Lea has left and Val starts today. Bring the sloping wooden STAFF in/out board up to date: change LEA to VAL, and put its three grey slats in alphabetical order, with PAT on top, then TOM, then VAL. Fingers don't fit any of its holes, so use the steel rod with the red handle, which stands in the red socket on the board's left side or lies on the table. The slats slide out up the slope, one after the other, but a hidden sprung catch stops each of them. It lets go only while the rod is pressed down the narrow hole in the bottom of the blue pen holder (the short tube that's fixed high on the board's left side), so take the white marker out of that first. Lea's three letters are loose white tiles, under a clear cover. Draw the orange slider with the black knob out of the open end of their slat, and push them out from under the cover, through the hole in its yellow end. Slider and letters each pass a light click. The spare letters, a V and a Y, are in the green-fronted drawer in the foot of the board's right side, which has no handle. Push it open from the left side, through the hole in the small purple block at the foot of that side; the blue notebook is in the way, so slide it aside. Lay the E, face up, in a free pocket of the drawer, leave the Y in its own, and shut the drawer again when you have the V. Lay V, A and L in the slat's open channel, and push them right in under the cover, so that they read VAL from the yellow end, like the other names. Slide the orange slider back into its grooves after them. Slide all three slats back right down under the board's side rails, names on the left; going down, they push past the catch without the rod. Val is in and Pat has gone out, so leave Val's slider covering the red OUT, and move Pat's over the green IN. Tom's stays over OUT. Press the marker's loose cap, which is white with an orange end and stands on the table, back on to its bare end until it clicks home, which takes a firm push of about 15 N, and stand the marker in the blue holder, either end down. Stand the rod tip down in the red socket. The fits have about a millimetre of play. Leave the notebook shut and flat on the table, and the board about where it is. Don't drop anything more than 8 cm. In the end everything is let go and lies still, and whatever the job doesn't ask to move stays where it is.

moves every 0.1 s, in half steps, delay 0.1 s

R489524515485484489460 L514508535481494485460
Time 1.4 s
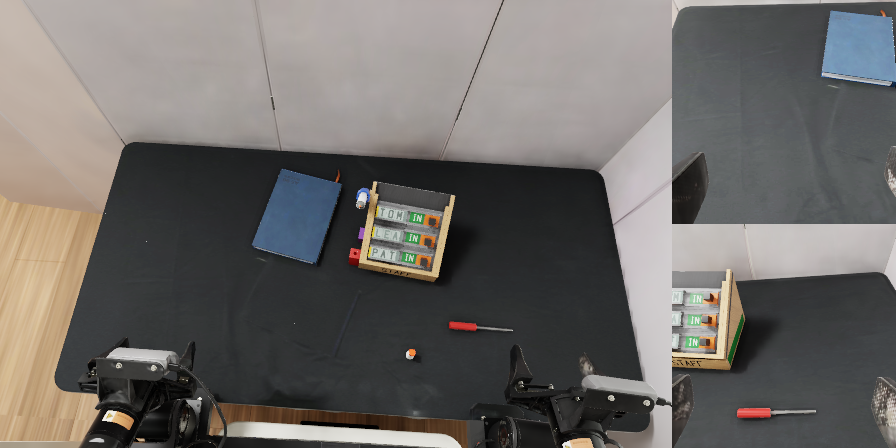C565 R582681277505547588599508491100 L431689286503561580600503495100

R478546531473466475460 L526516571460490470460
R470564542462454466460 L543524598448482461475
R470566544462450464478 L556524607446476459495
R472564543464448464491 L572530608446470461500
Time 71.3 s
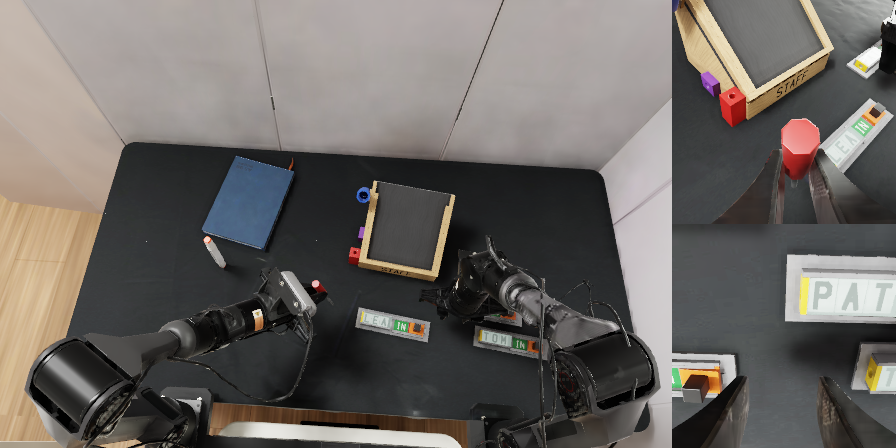C565 R556735303496599488598501480038 L498716313573552544557488419014

R415506484502506502500
R436504495502506502500
R462500504
R482498507
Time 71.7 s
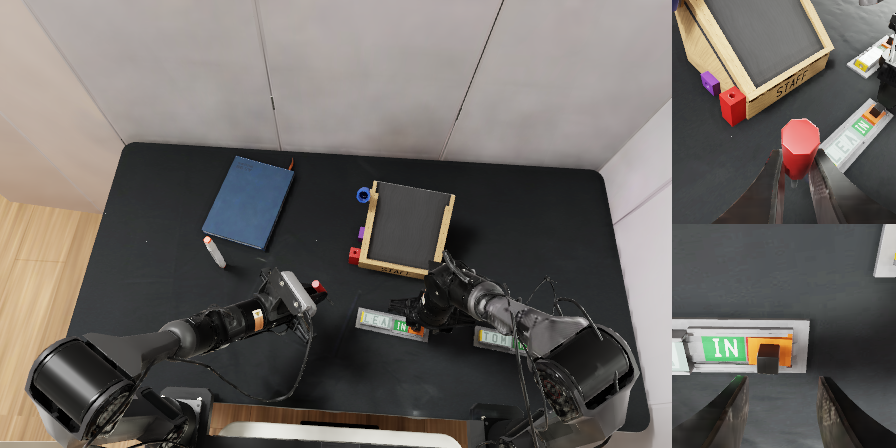C565 R544737299496599488598501478038 L498716313573552544557488419014

R492496508
R494496508
R494496508
R494496508
R494496506
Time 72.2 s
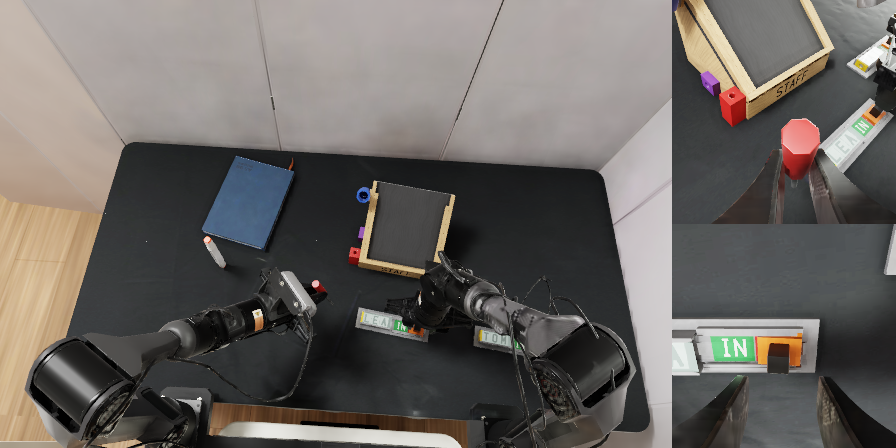C565 R544737300496599488597502477038 L498716313573552544557488419014

R496498502
hold
hold
hold
R502518500502498500485
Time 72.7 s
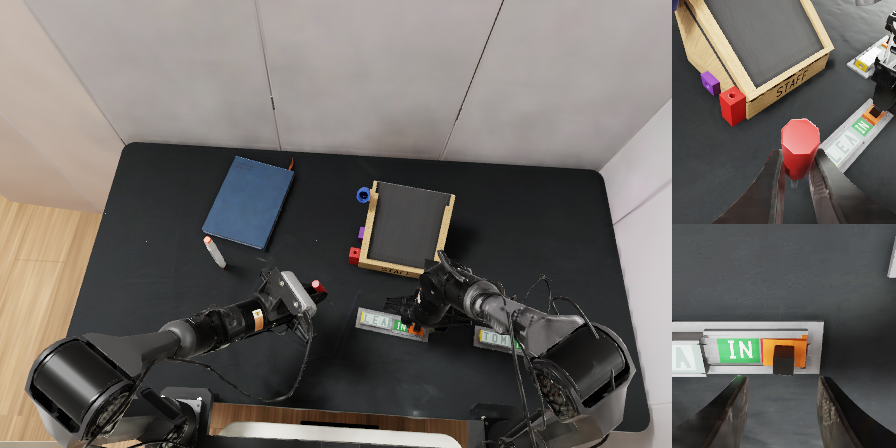C565 R543737300495599488597502477038 L498716313573552544557488419014

R504538502502496500485
R506550500500498500492
R508554496
R506536496
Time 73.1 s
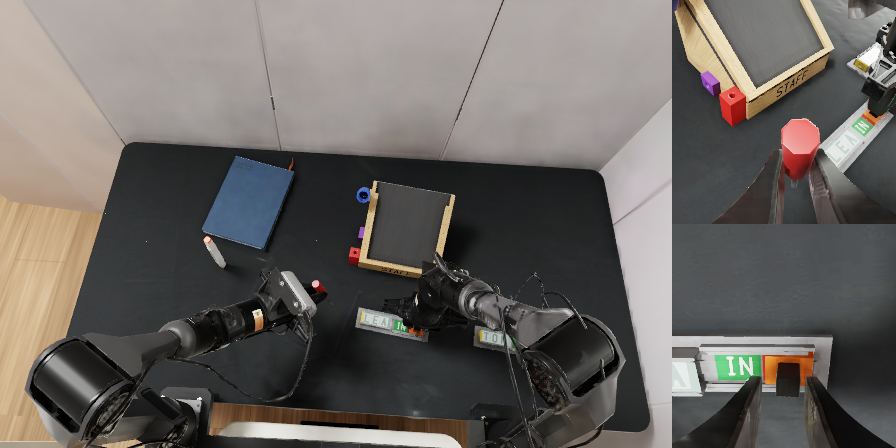C565 R543743301495599489597502478023 L498716313573552544557488419014

R506518496
R506506496
R508504494
R508504494
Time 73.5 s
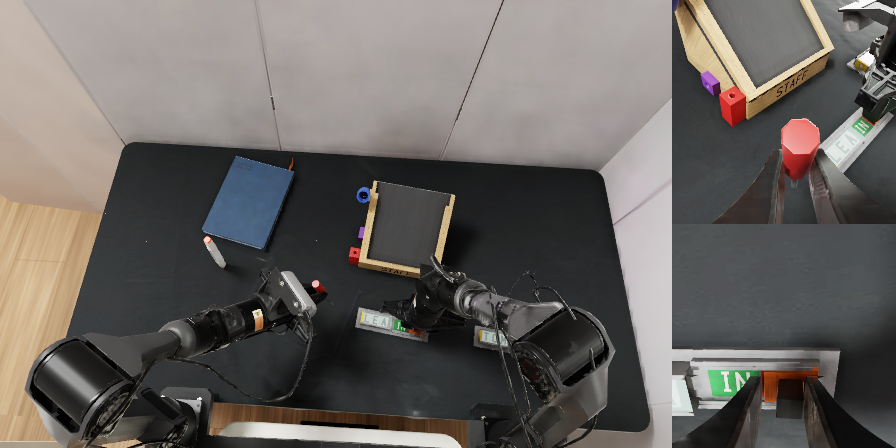C565 R543745301495599490597503478023 L498716313573552544557488419014

R508504494
R506502496
R504500498
hold
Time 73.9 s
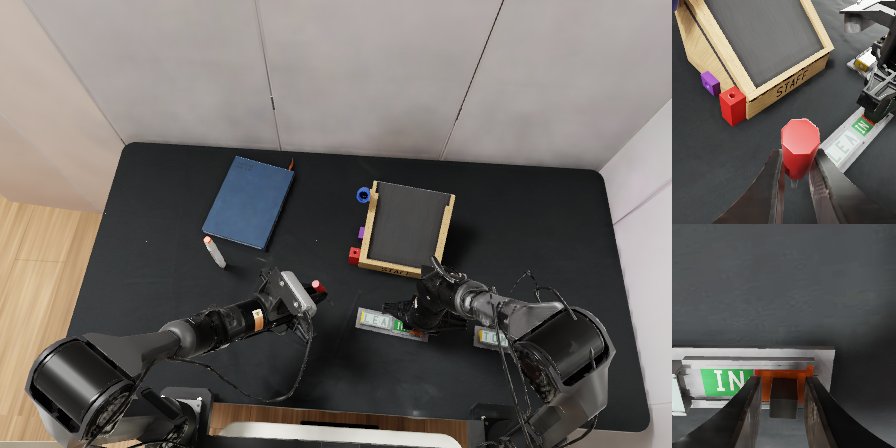C565 R543745301495599489598502478023 L498716313573552544557488419014

hold
hold
R502500498500500500477
R502500500500500500477
R500500500500500500488
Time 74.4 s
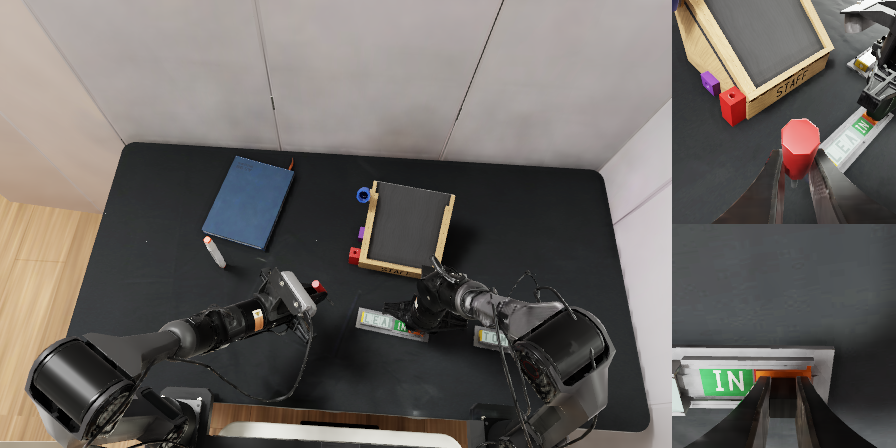C565 R544745300495599489598502478013 L498716313573552544557488419014

R500500500500500500488
R500500500500500500488
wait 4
L530504492498500502490
L559510487498500504490
L579512484498500506490
L585510488498498506490
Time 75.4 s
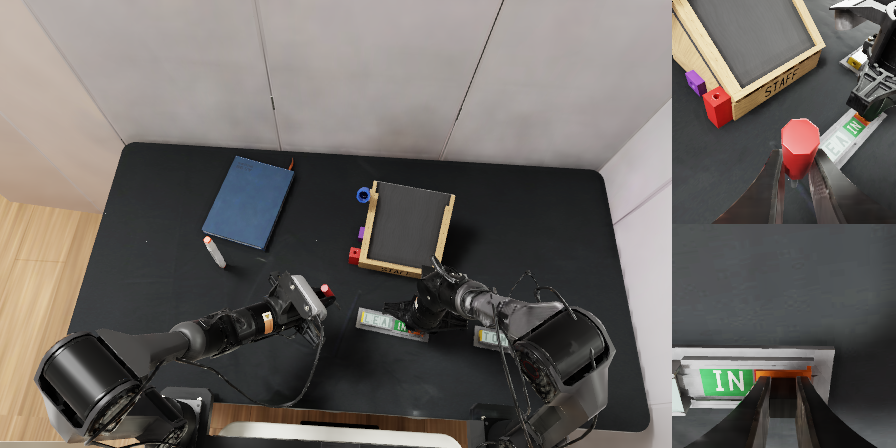C565 R544745300495599489598502478013 L505718310572555542557488419014

L581512488498496506490
L575514486498498504490
L552520491
L532528496
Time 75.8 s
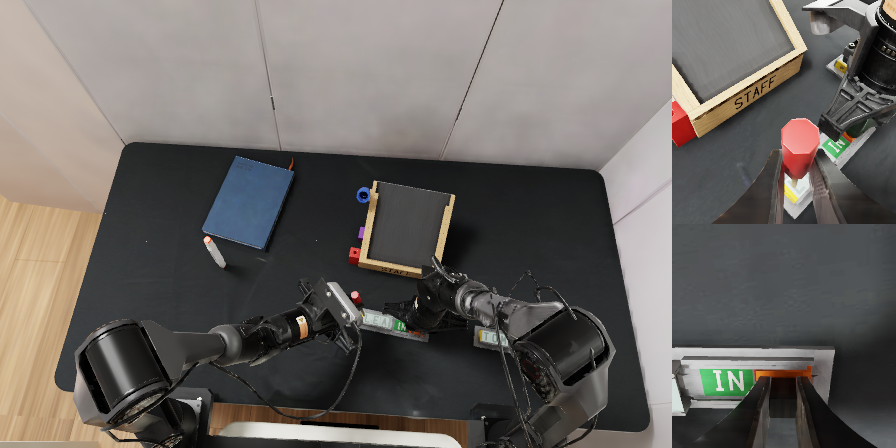C565 R544745300495599489598502478013 L517722308570558542558489419014

L504534494496500506490
L487536491495500510490
L473548483491502516490
L463562478489502523490
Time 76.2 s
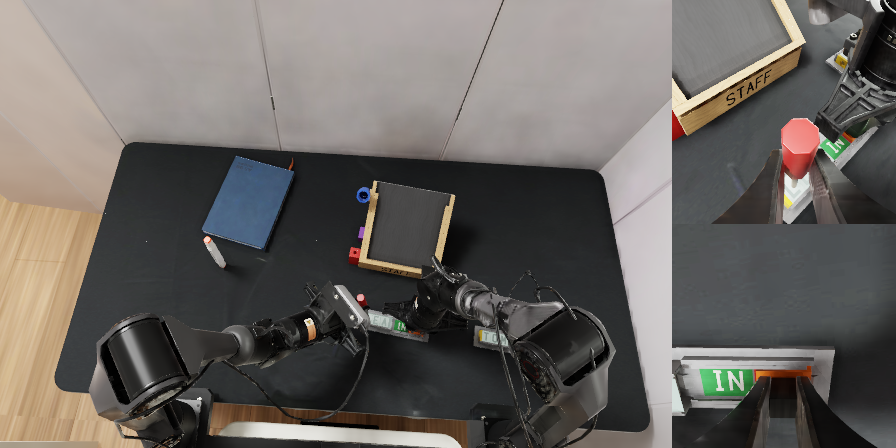C565 R544745300495599489598502478013 L518724308570558543559488420014

L453578472485502529490
L442592467482502535490
L436602461480502539490
L426616456478502543490
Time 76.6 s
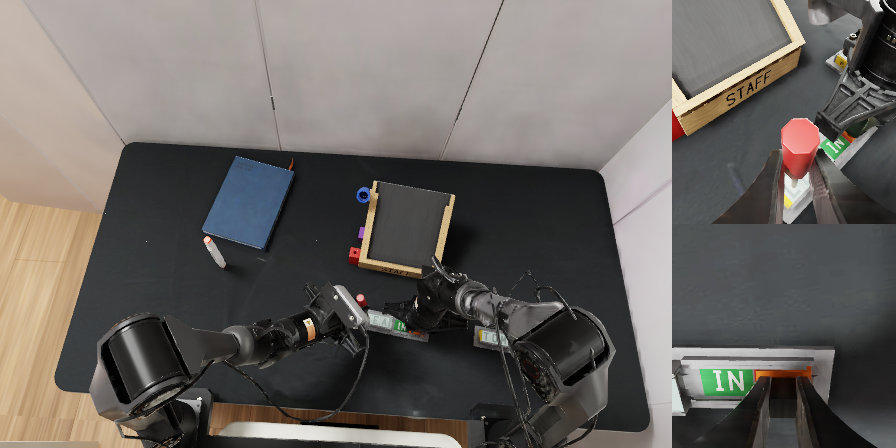C565 R544745300495599489598502478013 L518724308570557543559488420014

L428614456478502543490
L430606458478502541490
L430604460478504543490
L432604459478504543490
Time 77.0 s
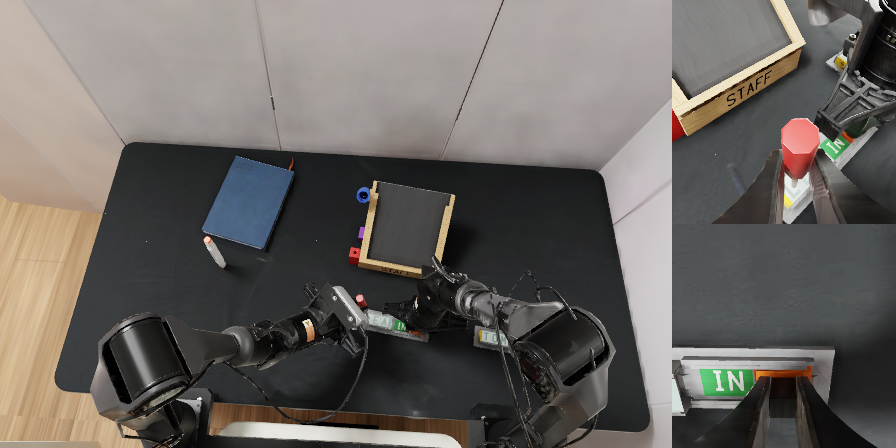C565 R544745300495599489598502478013 L517724308570557543559488420014

L432604459478502541490
L430604460478502541490
L430604460478502543490
L432604459478504543490
R502498500500500500508 L432604459478504543490
R506498500 L432604457478502543490
R522498495 L432604459478502543490
R540498490500498498500 L432604459478504543490
R546500490 L430604460478504543490
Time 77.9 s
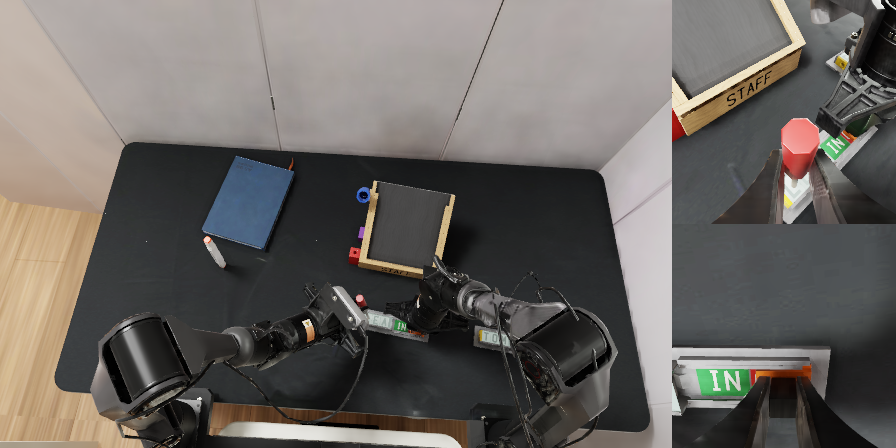C565 R547745300495599488597503477014 L517724308570557543559488420014

R544500492 L432604459478504543490
R540498494 L432604459478502541490
R536498494 L432604459478502541490
R518502497502498500500 L432604459478502543490
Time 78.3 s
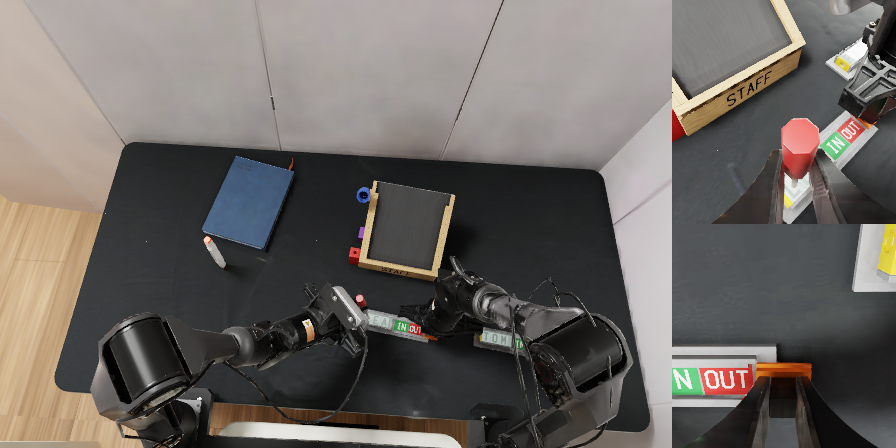C565 R553745298495599487597502477014 L517724308570557543559488420014

R500504504 L432604459478504543490
R494502506 L432604459478504543490
R494502506 L432604459478504543490
R496502504 L432604459478502543490
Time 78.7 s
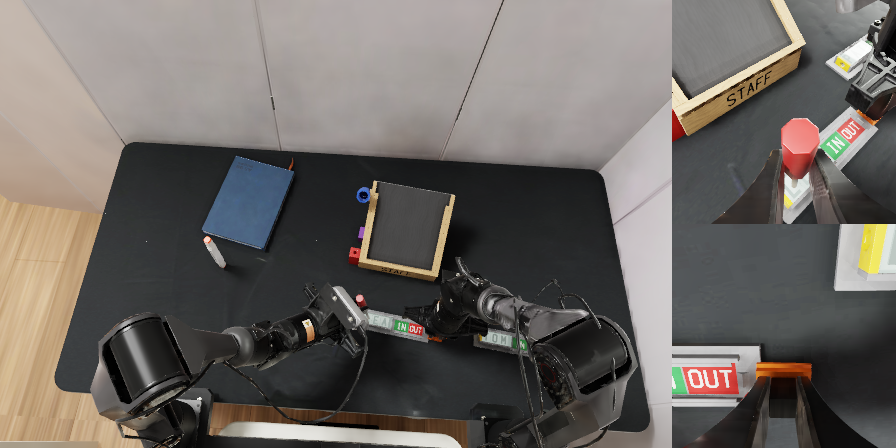C565 R553746298495599488597502477014 L517724308570557543559488420014

R498502504 L432604459478502543490
L432604457478504543490
L432604459478504543490
L432604459478504541490
L432604459478502543490
R498502502500498500490 L448578467482502533490
L467552474487502523490
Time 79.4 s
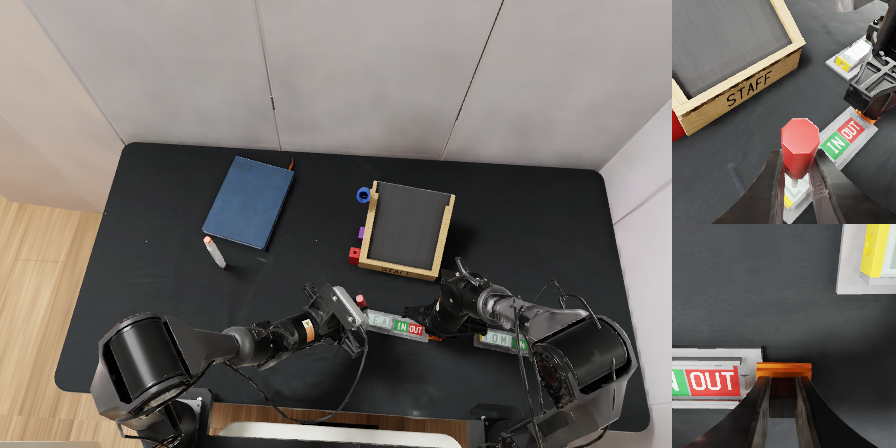C565 R553746298495599489597502477013 L517724308570557543559489420014

L479534483489502517490
L491520488493502510490
L504502496496500504490
R498502500 L516482503500500498490
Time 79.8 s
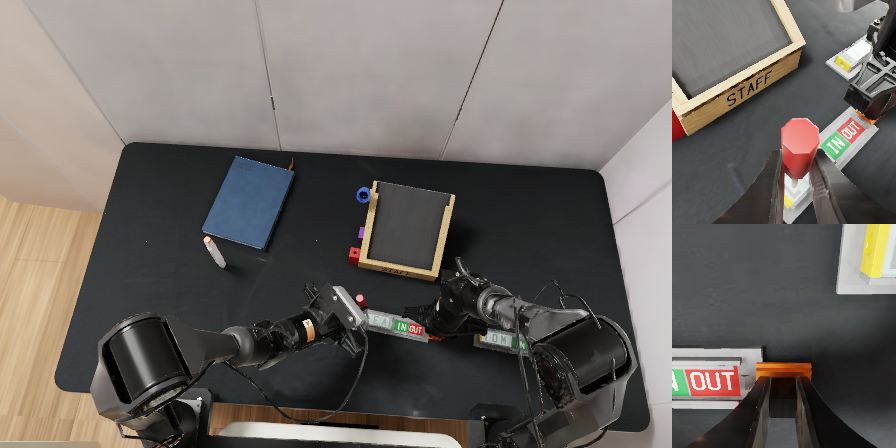C565 R553746298495599488597502477013 L518724308570557543559489420014

L487468511494494500490
R498502500 L457454516486486503490
R500504500 L439468523468466504490
L433496523454452506490
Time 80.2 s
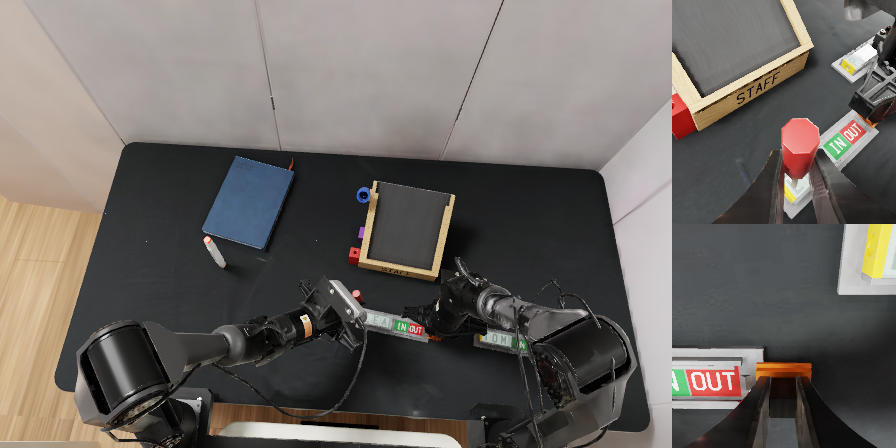C565 R553746298495599489597502477013 L513719310565562544565484426014

L437516519444446505490
L441520515442442501490
R500504500 L448518509440442497490
R500504500 L452518504440442497490
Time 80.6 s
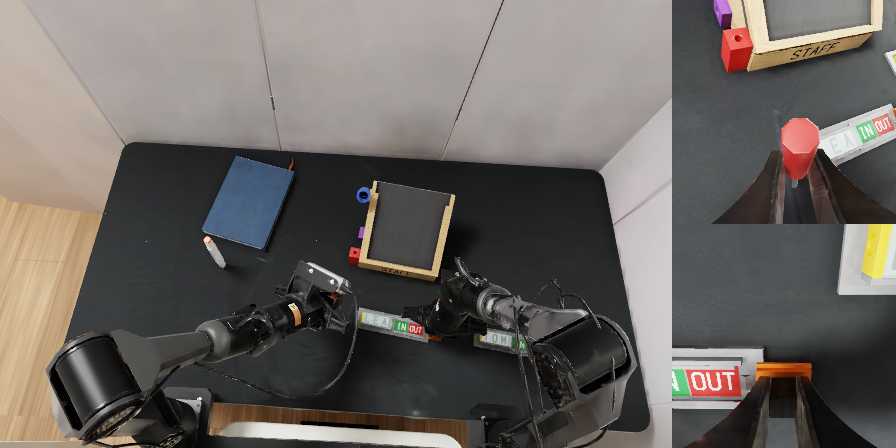C565 R553746298495599489597502477013 L501725313549578540585468457014

R500504500 L458518500440442493490
R500504500 L462520498439444491490
R500504500 L468520498439444489490
R500504500 L472522495439446489490
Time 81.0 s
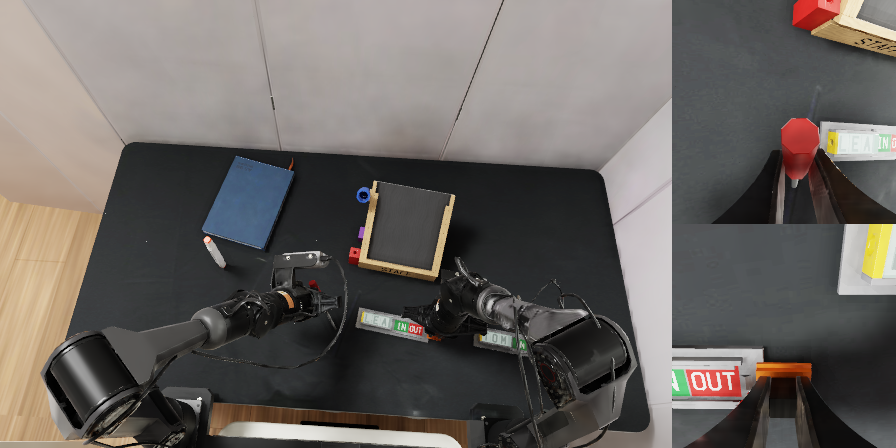C565 R553746298495599489597502477013 L494729313540588526591458501014

R500504500 L476524497441446489490
R500504500 L478524497439446487490
R500504500 L482524499439444485490
R500504500 L484524499439444483490
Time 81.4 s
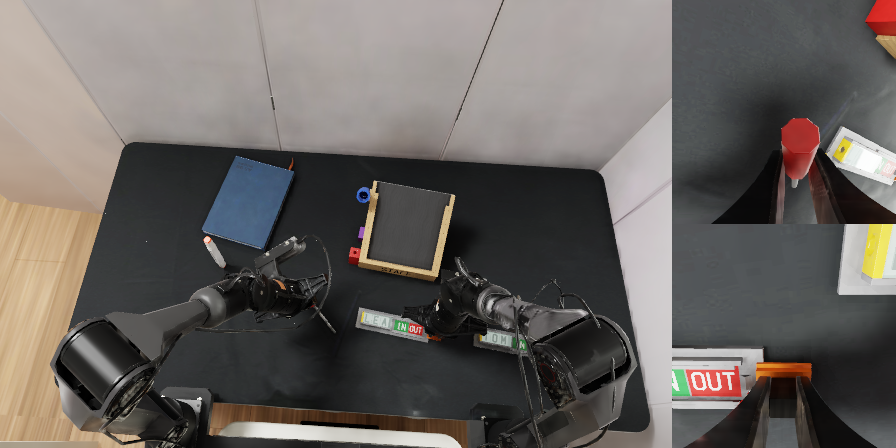C565 R553746298495599489597502477013 L488735312540591507579461547014

R500504500 L488526501439444483490
R500504500 L488526503439444481490
R500504500 L490524505441446479490
R500504500 L492524504441446479490
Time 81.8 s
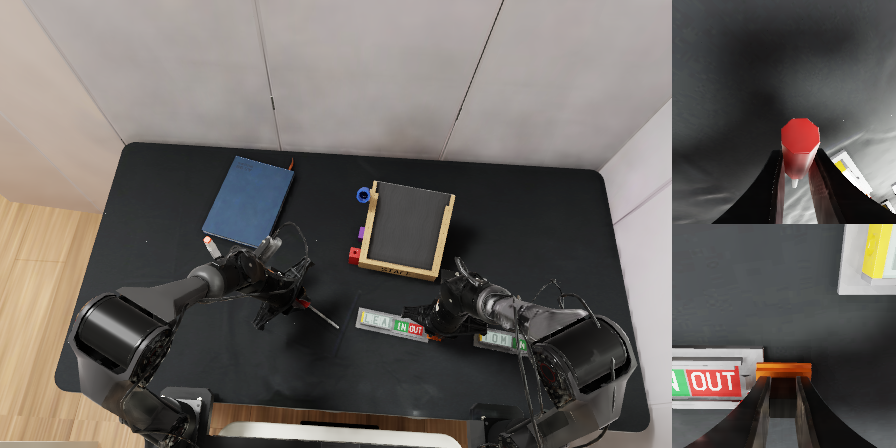C565 R553746298495599489597502477013 L485741313547588494558474577014

R500504500 L496524506441446477490
R500504500 L498524508441446475490
R500504500 L520526501457462480490
R500504500 L540526496471476483490
